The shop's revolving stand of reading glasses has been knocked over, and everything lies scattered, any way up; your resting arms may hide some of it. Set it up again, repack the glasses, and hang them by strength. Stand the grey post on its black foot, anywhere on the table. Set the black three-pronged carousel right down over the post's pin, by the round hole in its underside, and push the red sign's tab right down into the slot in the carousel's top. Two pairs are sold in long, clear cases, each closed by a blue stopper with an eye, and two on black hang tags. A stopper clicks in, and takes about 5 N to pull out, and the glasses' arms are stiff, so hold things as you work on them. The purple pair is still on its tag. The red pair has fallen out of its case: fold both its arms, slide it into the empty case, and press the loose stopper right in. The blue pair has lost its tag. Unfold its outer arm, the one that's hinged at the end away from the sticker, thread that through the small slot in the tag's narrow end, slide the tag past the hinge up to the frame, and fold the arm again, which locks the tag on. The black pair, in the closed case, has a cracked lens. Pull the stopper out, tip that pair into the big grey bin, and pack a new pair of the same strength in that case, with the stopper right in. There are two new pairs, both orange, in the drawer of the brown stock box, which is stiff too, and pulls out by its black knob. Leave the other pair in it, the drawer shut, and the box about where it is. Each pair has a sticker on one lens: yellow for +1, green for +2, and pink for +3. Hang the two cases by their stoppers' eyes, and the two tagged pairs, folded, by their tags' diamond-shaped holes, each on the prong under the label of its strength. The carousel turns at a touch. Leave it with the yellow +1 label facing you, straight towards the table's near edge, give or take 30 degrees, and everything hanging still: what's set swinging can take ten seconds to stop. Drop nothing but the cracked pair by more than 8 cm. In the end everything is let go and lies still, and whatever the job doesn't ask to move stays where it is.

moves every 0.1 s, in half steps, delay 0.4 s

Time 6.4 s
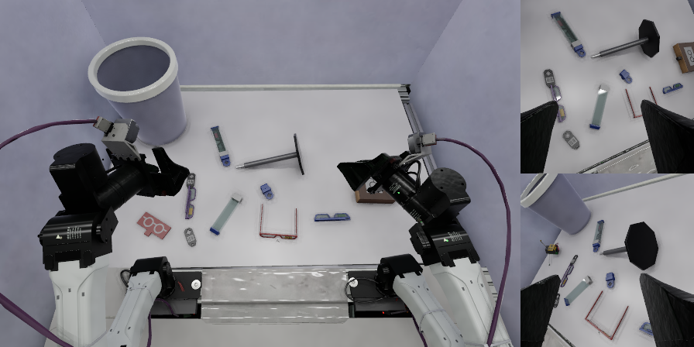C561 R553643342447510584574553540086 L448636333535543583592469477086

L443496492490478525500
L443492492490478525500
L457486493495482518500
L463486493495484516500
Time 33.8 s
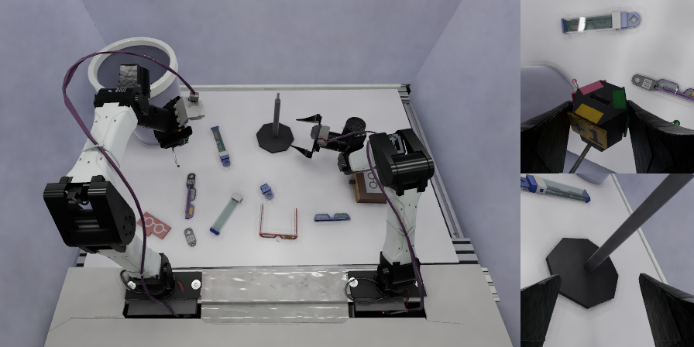C561 R526691398404502528521439577085 L444662377549578538530527408054

R502478472545494489500 L586414500500516440490
R502482474537494491500 L574422499500514448490
R503488480524496494500 L580412502502516444490
R503492484512496497500 L585402506506518439490
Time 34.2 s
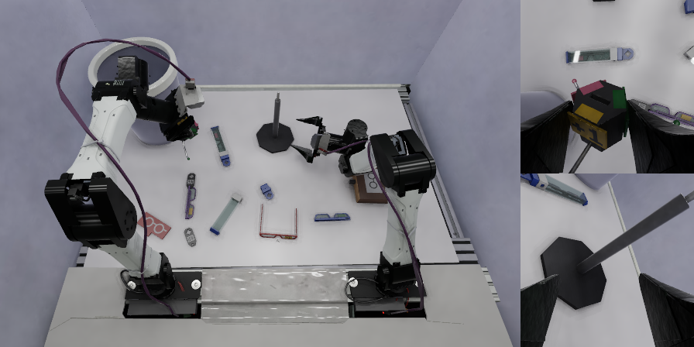C561 R526688396403501525516424563085 L452656379564567537531521407054

R503498486 L577412506506516447490
R501500486 L585404508508520443490
R501500486 L589398510508522439490
R501500488 L593396517509524431490
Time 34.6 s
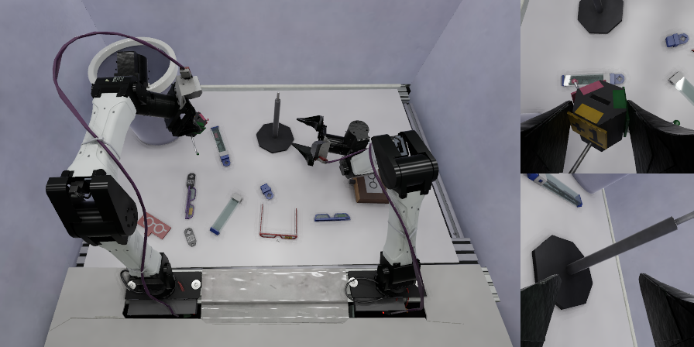C561 R526686395403500524512415551085 L458651379575557535533514407054

R501498492 L594402521509526427490
L591422534505526435490
L585426542506524445490
L569426537511524461490
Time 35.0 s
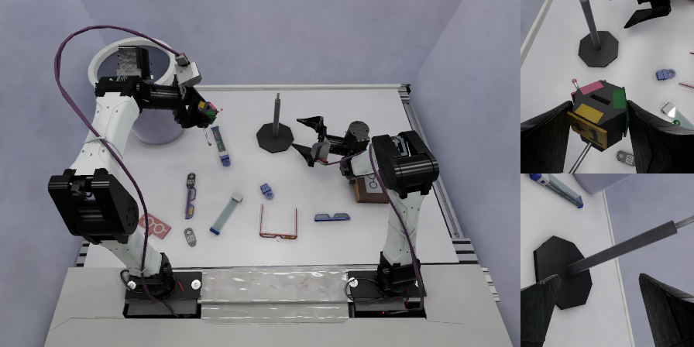C561 R526686393403501522511414550085 L468641383587537534533509406054

L559446542510522469490
L550466549506520475490
L549472563508518477490
L549470571511516479490
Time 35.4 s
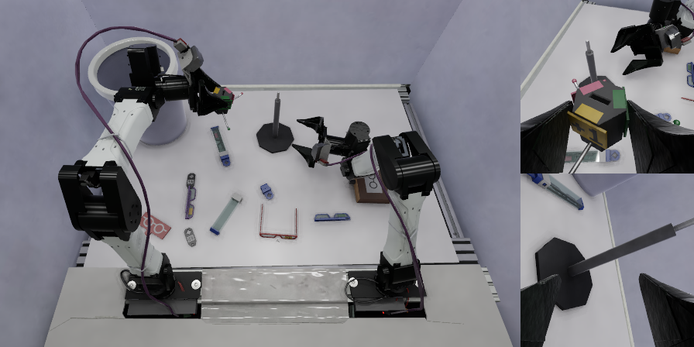C561 R526686393402501522511414550085 L477636391594516531531502405054

L547466569513516481490
L545460561515516483490
L535456540515514487490
L532458530513514489490
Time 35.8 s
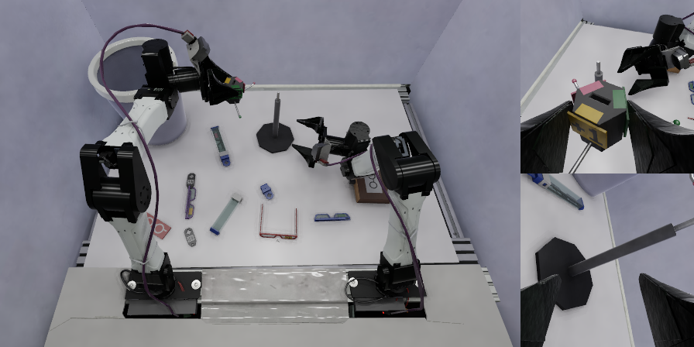C561 R526686393402501522511414550085 L483638402596506528528496404054

L528460522511512491490
L528460524513512491490
L525470518509512491490
L523476512508510493490
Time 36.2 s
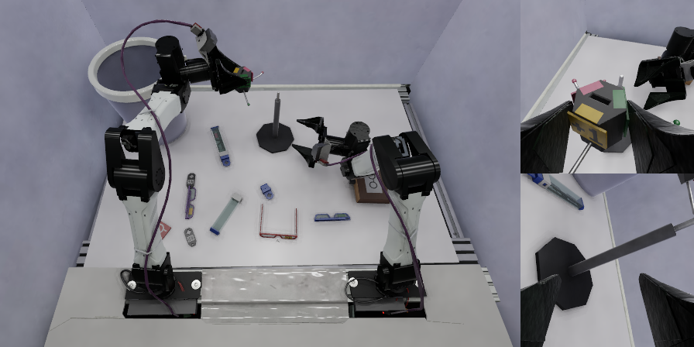C561 R526686393402501522511414550085 L488640414597498525525495403054

L523476506508510495490
L520472503508510495490
L520466503510510495490
L520468503510508497490
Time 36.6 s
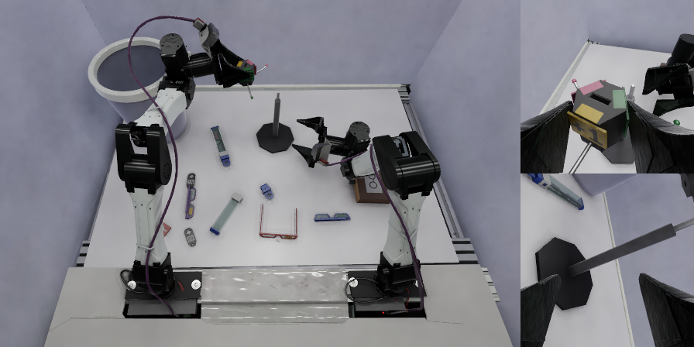C561 R526686393402501522511414550085 L490640420597494524523496403054

L520474503508508497490
L518476499506508498490
L516476495506508498490
L513476491506508500490
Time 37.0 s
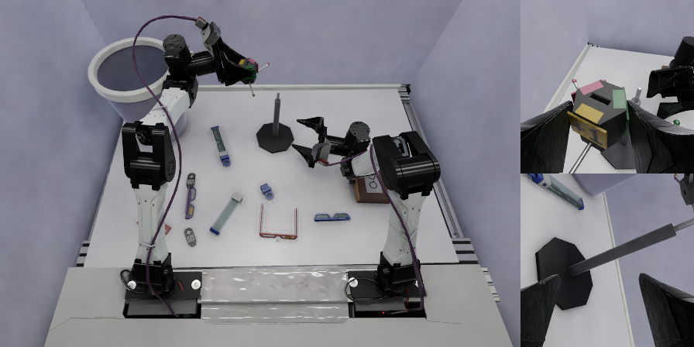C561 R526686393402501522511414550085 L491640422597492523523496403054

L511474487506506500490
L511470487508506499490
L511470487508506499490
L511472487508506499490
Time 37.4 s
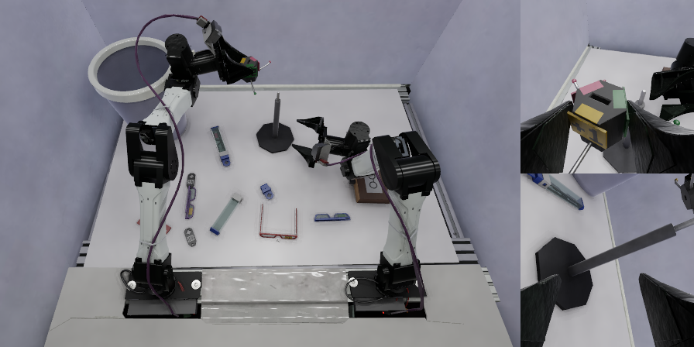C561 R526686393402501522511414550085 L492641424597491522522496403054

L509476489508506499490
L505486492
L502496496
hold
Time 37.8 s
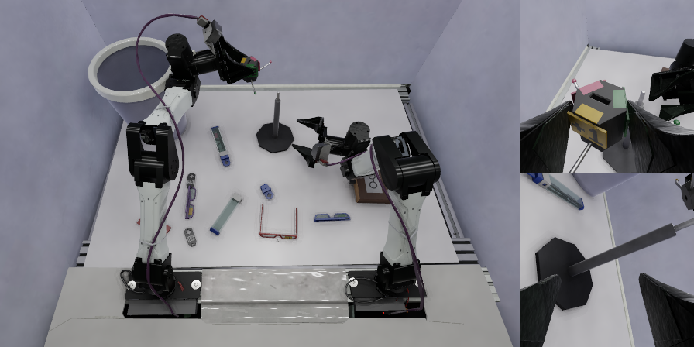C561 R526686393402501522511414550085 L493639424597490521521497402054

hold
L496502502
L496502502
L496502502
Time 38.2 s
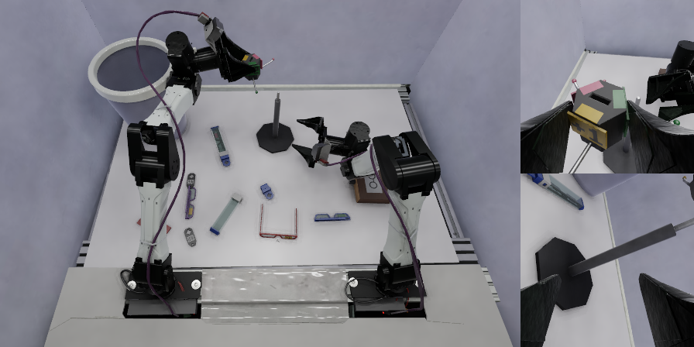C561 R526686393402501522511414550085 L494637422598490518518500402054

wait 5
L514502493
L529504484
L542506477
L556506468
L561486461504498502490
L559464460510496501490
L551448460514496501490
L543450463514494499490
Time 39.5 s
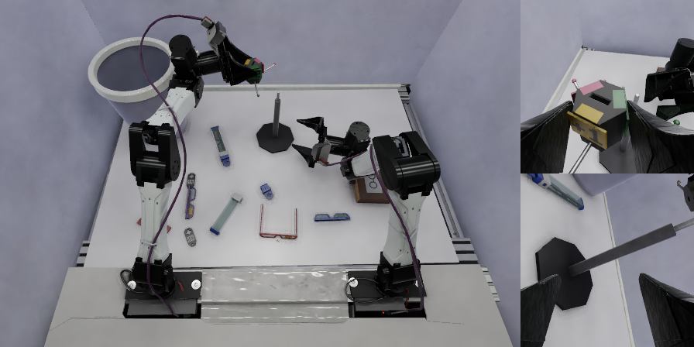C561 R526686393402501522511414550085 L498643421598491518517494402054

L530464472510494499490
L526476476506494500490
L525478480506494500490
L523476480506496500490
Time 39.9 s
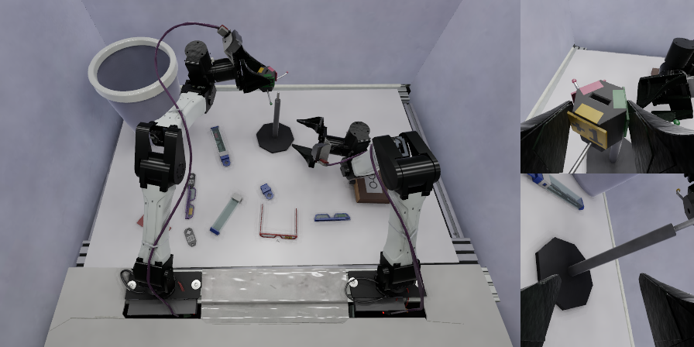C561 R526686393402501522511414550085 L506643417598492516516496401054

L522470476508496499490
L520470476506498500490
L516476477506498500490
L514480477506498502490
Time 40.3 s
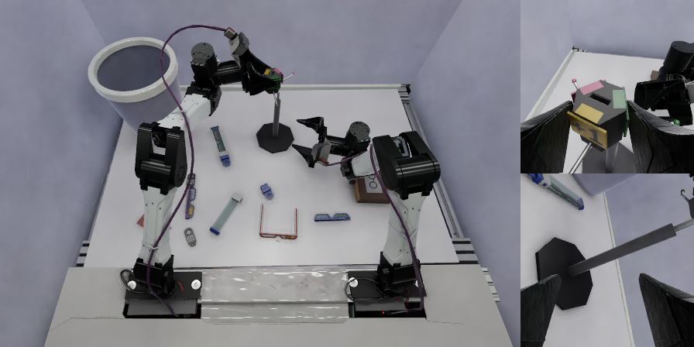C561 R526686393402501522511414550085 L510643415598492518518497402054

L513484479506498502490
L513484479506498502490
L513484479
L511484481
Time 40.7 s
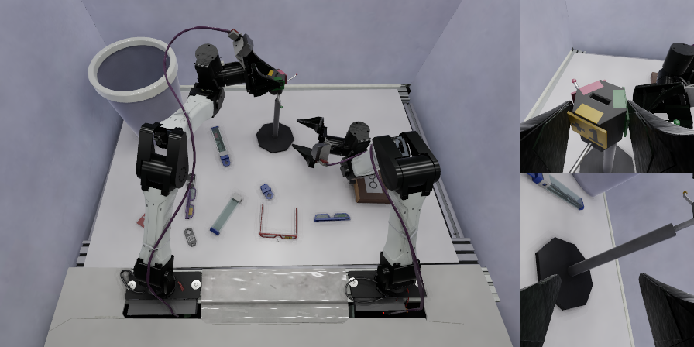C561 R526686393402501522511414550085 L513643414598491518518497402054

L509484481
L509484481
L509484481
L507484483
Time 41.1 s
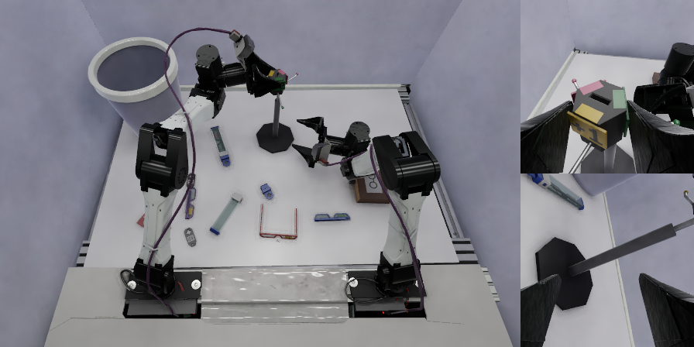C561 R526686393402501522511414550085 L513643413598491519519499402054

L505484488
L498486496
L494492502
L494498504
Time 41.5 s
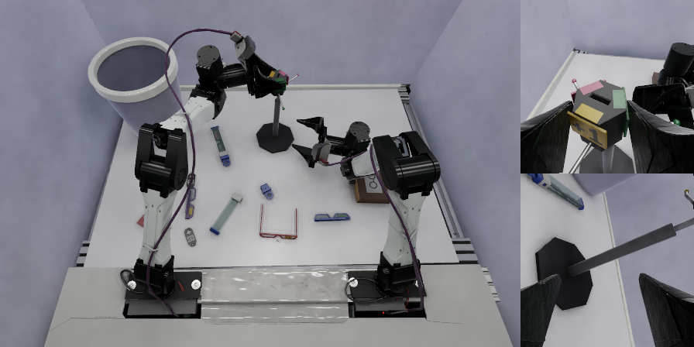C561 R526686393402501522511414550085 L514643412598492519519499402054

L494502506
L494504506
L494504504
L498502502
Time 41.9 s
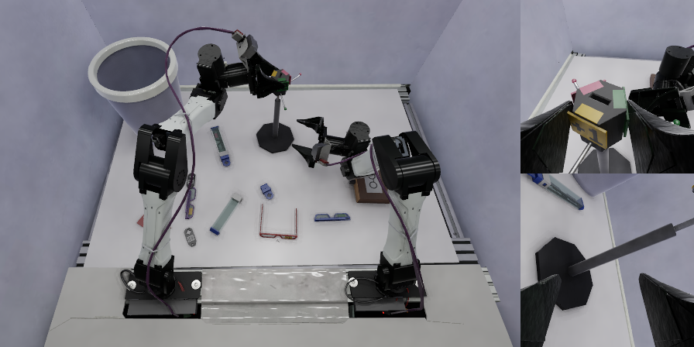C561 R526686393402501522511414550085 L515640410598492518518501402054

hold
L498506500
L496510500500500498490
L496516500
L498518500
L498510502
L498510502
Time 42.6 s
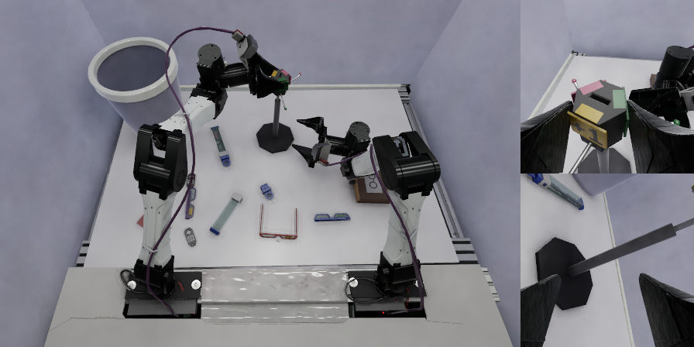C561 R526686393402501522511414550085 L515641410598492518518500402054

L498514502
L498516502
L498514504
L498514502
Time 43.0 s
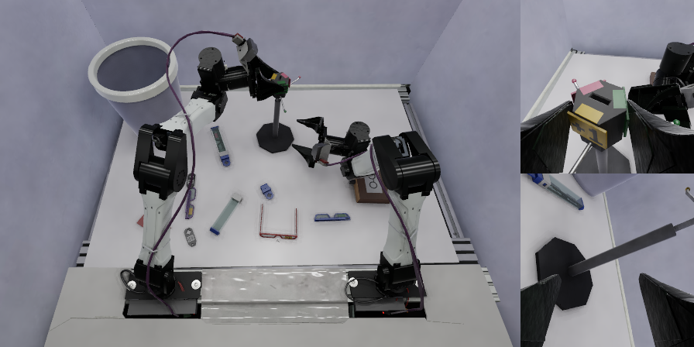C561 R526686393402501522511414550085 L515643410598492518518500402054

L498514502
L498514504
L498514504
L498514504
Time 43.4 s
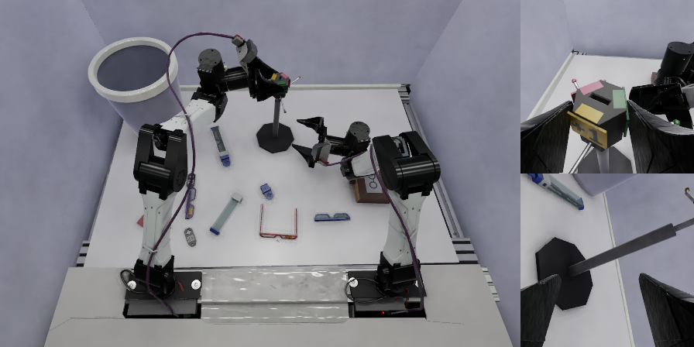C561 R526686393402501522511414550085 L515643410598491518518501402054

L498514504
L498516504
L498516504
L500518504
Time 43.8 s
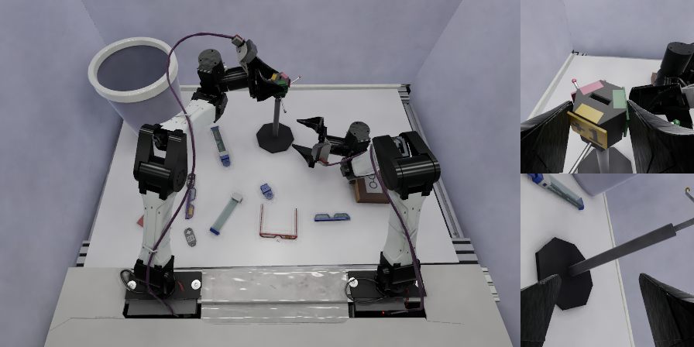C561 R526686393402501522511414550085 L515643410598490518518501402054

L502518502
L502518502
L502512500
L502504498
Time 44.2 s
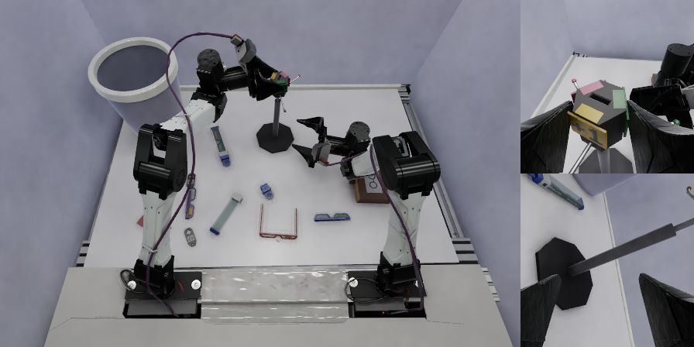C561 R526686393402501522511414550085 L514642410598490518519502402054

hold
hold
hold
hold
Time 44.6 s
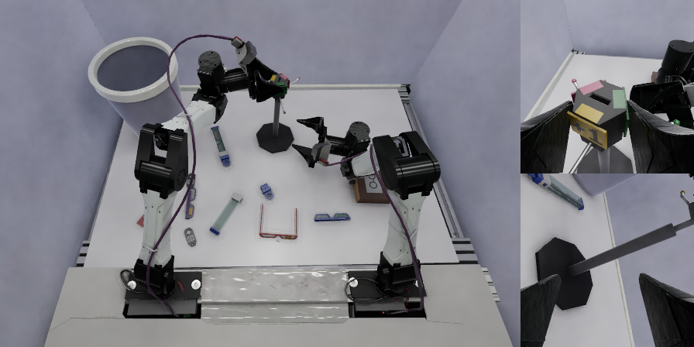C561 R526686393402501522511414550085 L514645411598491518518500402054

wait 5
L502506500
L500516500
L500522500
L500524500
L502524500
L502526502
L502530504
L502534504
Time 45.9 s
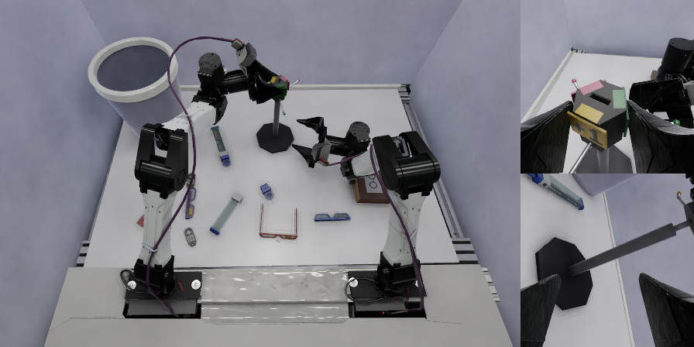C561 R526686393402501522511414550085 L514646410598491518518500402054

L502530502
L502524502
L502514502
L502510502
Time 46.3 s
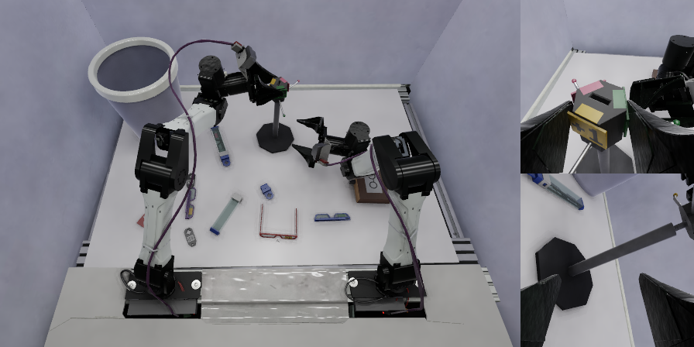C561 R526686393402501522511414550085 L514648410598490518518501402054

L502510502
L502510502
L502510502
L500506500
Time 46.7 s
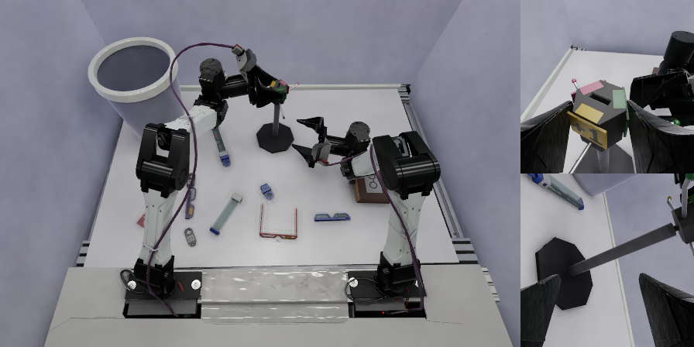C561 R526686393402501522511414550085 L514650410598491518518500402054

hold
L500498500502500500527
L500500500502500500527
L500500500502500500526
hold
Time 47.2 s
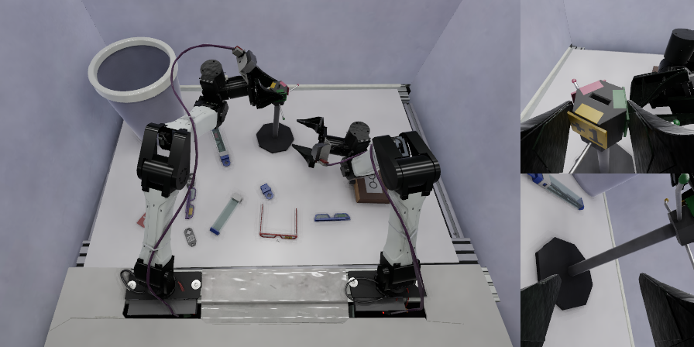C561 R526686393402501522511414550085 L515651410598491518518500402054

hold
hold
hold
hold
